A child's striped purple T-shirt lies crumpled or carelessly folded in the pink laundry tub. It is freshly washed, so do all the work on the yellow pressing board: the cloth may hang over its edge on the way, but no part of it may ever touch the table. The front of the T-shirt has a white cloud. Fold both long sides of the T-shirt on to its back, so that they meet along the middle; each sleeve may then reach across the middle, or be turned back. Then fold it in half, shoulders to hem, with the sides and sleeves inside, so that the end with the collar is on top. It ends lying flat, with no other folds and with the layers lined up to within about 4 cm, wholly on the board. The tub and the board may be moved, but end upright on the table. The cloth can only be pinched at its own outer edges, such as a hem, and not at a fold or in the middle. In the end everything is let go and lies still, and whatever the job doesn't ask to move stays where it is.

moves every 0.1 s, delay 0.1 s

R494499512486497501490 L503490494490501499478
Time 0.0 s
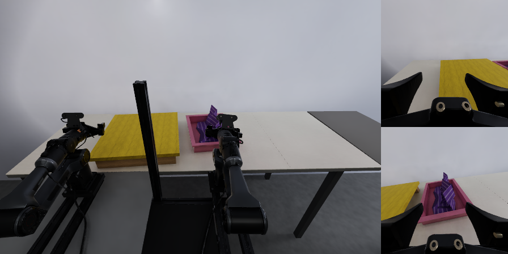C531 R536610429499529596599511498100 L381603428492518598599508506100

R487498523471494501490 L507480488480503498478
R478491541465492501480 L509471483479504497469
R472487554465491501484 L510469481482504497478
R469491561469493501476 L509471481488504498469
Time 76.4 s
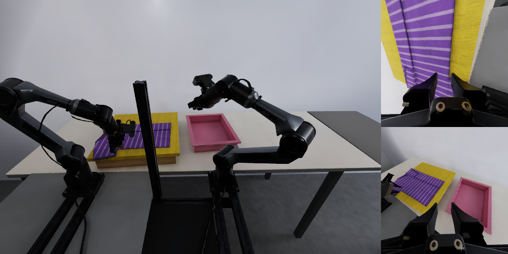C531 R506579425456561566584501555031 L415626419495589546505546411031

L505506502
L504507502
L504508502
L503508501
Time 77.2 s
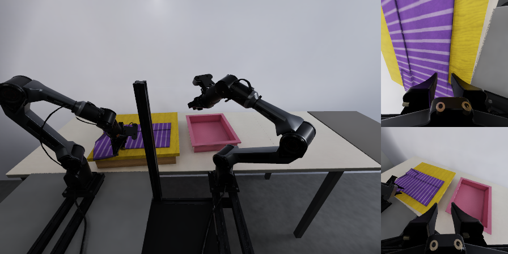C531 R506579425456561566584501555031 L417630420495589546505546411031

L501509500
L501508499
L501509499
L501509500
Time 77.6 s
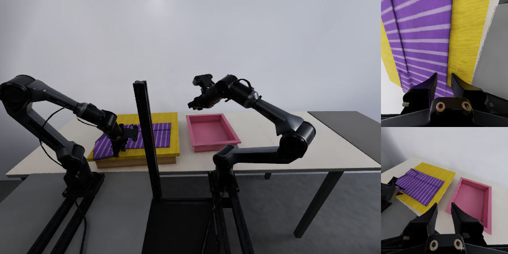C531 R506579425456561566584500555031 L417632420495589546505546412031

L500500500500500500500
L500500500
hold
hold
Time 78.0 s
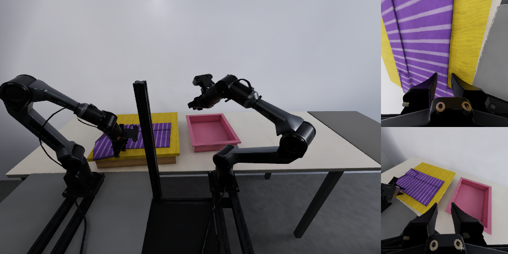C531 R506579425456561566584500555031 L417632420495588547505547412031

L502501497
L502500495498501499500
L502500495498501499469
L502500497498501499469
L502499498499501499483
L502499499500501498489
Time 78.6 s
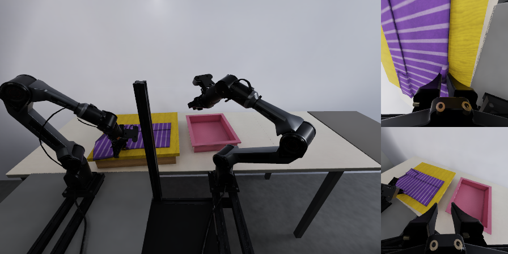C531 R506579425456561566584500555031 L417633419495589546504546411012

L503499499500500498489
L502499499500500498489
L502499499
L502499499
hold
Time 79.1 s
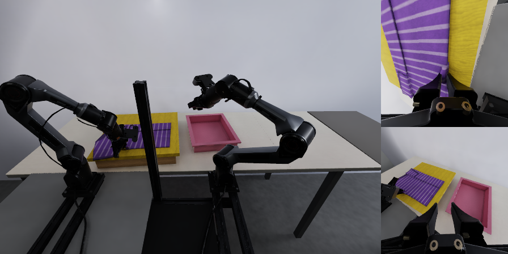C531 R506579425456561566584500555031 L417633419496589546504546411012

hold
hold
hold
L500481503500501499490
L500462507500502497490
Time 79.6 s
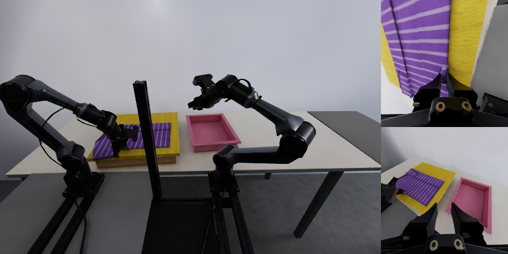C531 R506579425456561566584500555031 L417631419497589546505546411012

L499448513499503498490
L498444517499503499490
L496447524497502500490
L496451529495500501490
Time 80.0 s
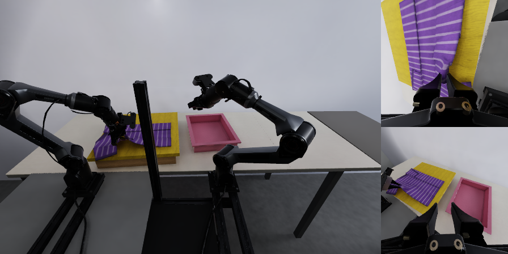C531 R506579425456561566584500555031 L418614425501590544506544410011

L495465539492499503490
L495479547488499505490
L495501549483499504490
L496517549479500502490
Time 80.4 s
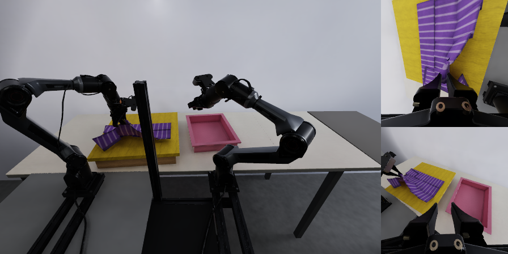C531 R506579425456561566584500555031 L416605440497594534508534406011

L497533541477502499490
L498543534475503496490
L499531519483503496490
L500515508491502498490
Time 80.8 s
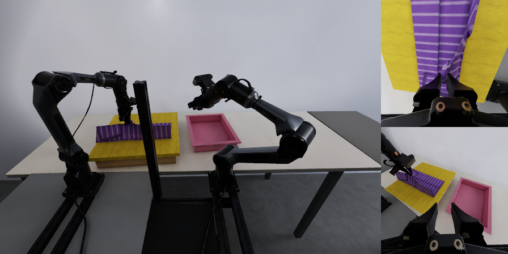C531 R506579425456561566584500555031 L416615451499599512508512401011

L500503502497501499490
hold
hold
hold
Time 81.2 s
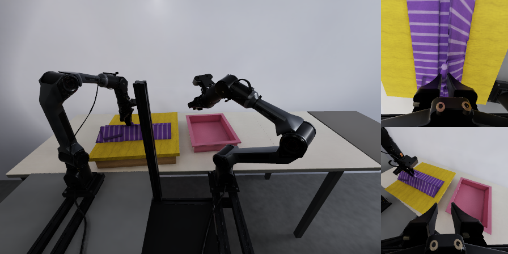C531 R506579425456561566584500555031 L416617452501600508508508401011

hold
hold
hold
hold
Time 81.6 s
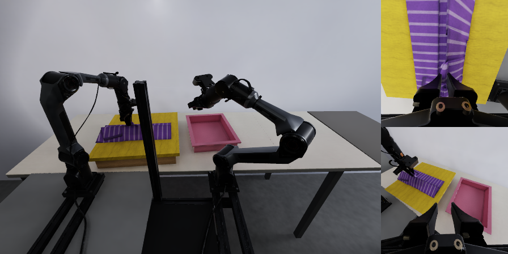C531 R506579425456561566584500555031 L416618452501600507507507401011

hold
hold
hold
L500500500500500500514
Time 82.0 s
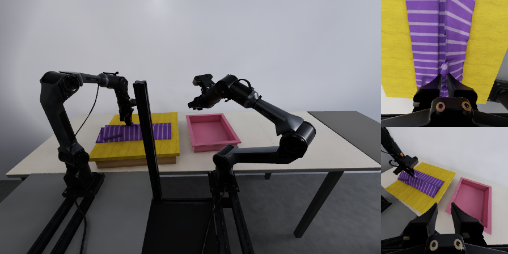C531 R506579425456561566584500555031 L416618452501600507507507401011

L500500500500500500506
hold
hold
hold
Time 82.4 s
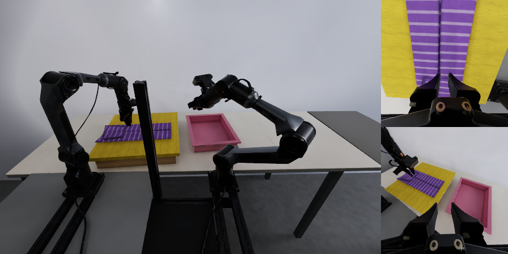C531 R506579425456561566584500555031 L416618452501600507507507401018

hold
hold
L500499500500500500514
L500497500500500500514
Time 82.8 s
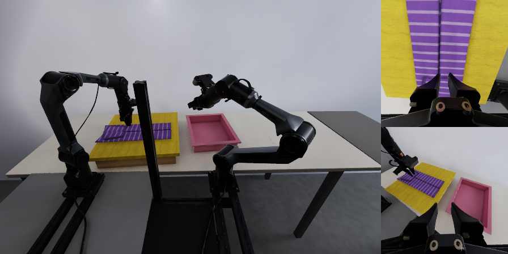C531 R506579425456561566584500555031 L416618452501600507507507401020

L496489513504487496508
L492481525507473492500
L480487527506461491500
L469498522502456492500
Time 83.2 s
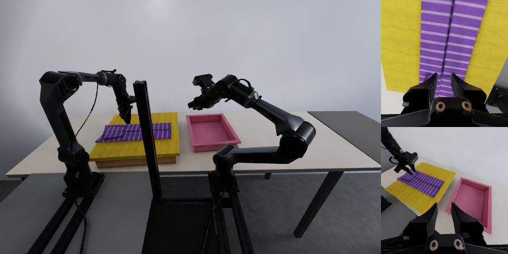C531 R506579425456561566584500555031 L414614456503599511524510403031

L462508516499455493500
L461512514498455493500
L461513513499455493500
L460514512499455493500
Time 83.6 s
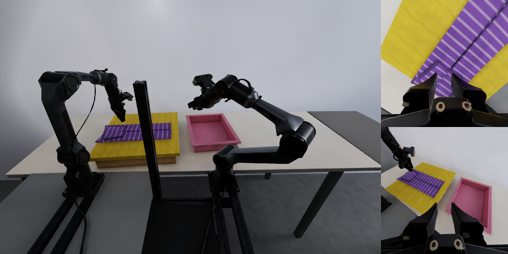C531 R506579425456561566584500555031 L401616462505599512568506427031

L459515512498454493500
L459516511498454493500
L459516511499454493500
L459514513500455493500
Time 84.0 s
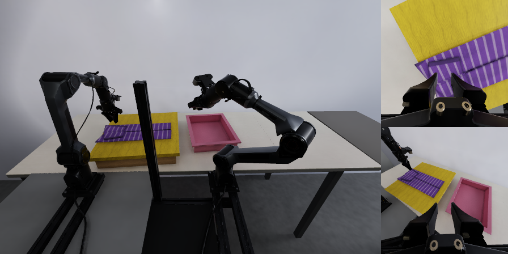C531 R506579425456561566584500555031 L386622465505599510597497477031

L458513515501455493500
L458512516502455494500
L472507512502469496500
L486503508502484498500
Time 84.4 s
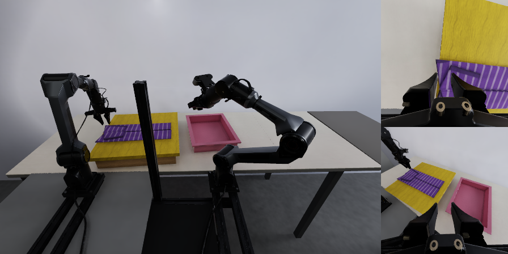C531 R506579425456561566584500555031 L372626469506599512596491525031

L496500505502495500500
L500499505
L501498505
L500498505
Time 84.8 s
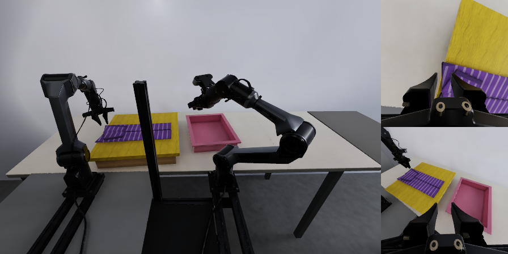C531 R506579425456561566584500555031 L371627469506599512595490529031

L500499503
L500500502
hold
hold
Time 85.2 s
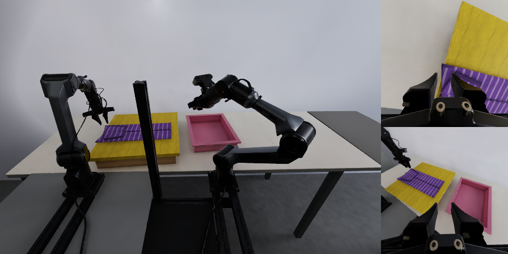C531 R506579425456561566584500555031 L371626470506599514595490529031

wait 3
L500503499
L501506500500500500500
L501506500
L502509498500499499500
L502511497
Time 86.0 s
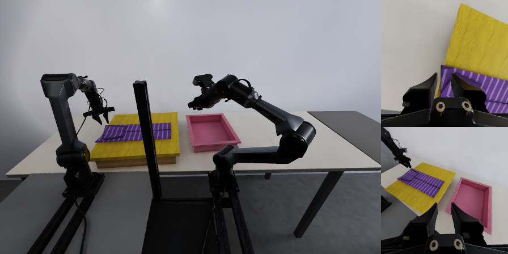C531 R506579425456561566584500555031 L371627471505599516595490529031

L502510497
L502510498
L502510498
L502509498
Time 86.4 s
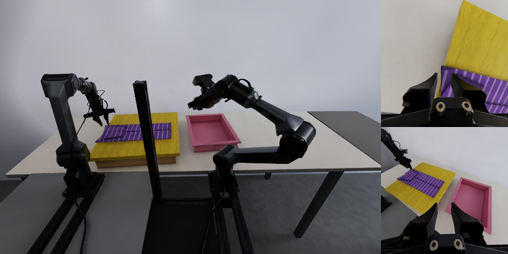C531 R506579425456561566584500555031 L371629471505599516595490529031

L503510498
L503511498
L502510498
L502510497
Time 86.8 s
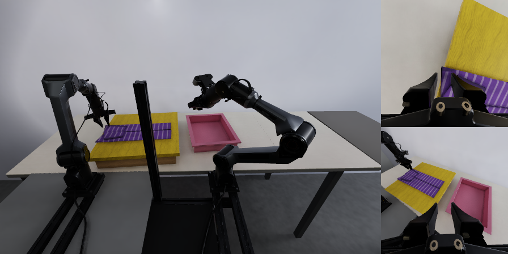C531 R506579425456561566584500555031 L372632471505599516595490530031

L502510497
L502509497
L502510497
L502511497
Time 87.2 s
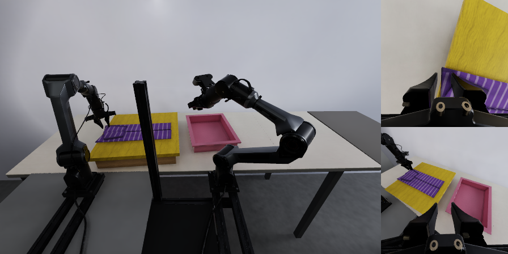C531 R506579425456561566584500555031 L371633471505598517595490530031

L502512496
L502511495
L502511493497500499500
L500500500500500500500
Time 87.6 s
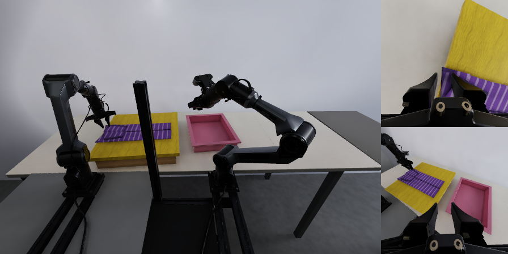C531 R506579425456561566584500555031 L371633473505598519595489530031

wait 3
L501497493497501499500
L502493488495502499500
L502493489496501499500
L501494493
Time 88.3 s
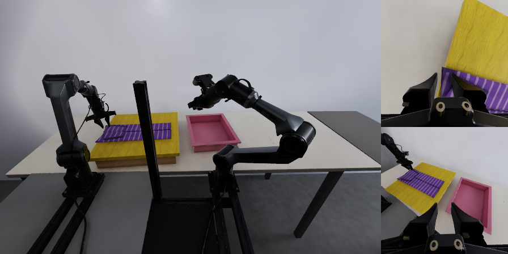C531 R506579425456561566584500555031 L372633471506599516595490530031

L500494497500501500468
L499494499500500500468
L499495499500500500483
L499495499500500500488
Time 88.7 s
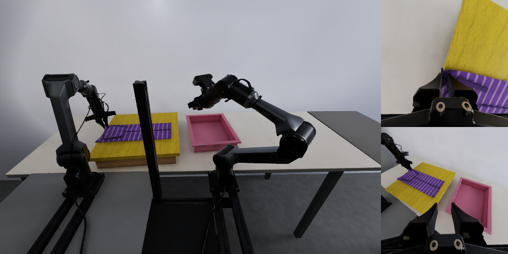C531 R506579425456561566584500555031 L372633470506599514595490530012

L499495500501501500488
L499496501501501500488
L499498501
hold
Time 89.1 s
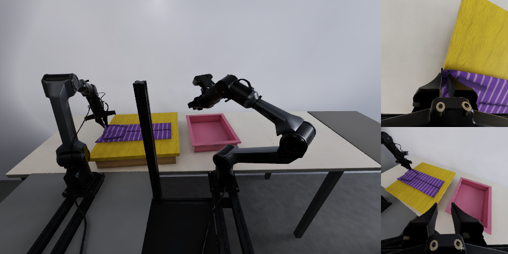C531 R506579425456561566584500555031 L372632470506599515595490529012

hold
hold
L504479501504500502490
L509458502507500503490
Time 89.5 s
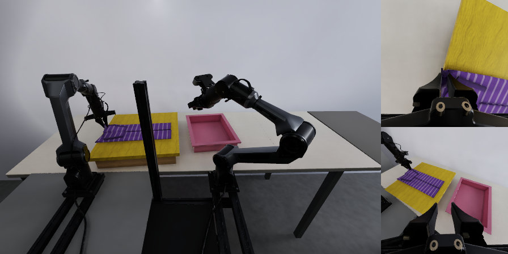C531 R506579425456561566584500555031 L372630470506599516595490529012

L515444503510501504490
L519441503511502504490
L524444503510502504490
L527446503510503503490
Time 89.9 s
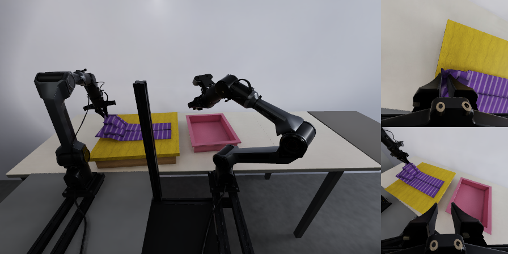C531 R506579425456561566584500555031 L378611471503596528596489525012

L534450504509504502490
L539453505509505501490
L545458506509505500490
L548461506509505499490
